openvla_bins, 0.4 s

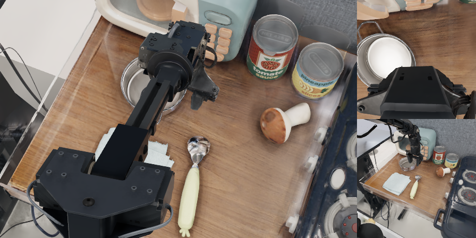R 6 -37 800, -2 38 93, 89 43 -16, 37. Camera 770, 0 -40 -91

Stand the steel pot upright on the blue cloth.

128 124 132 127 129 130 187
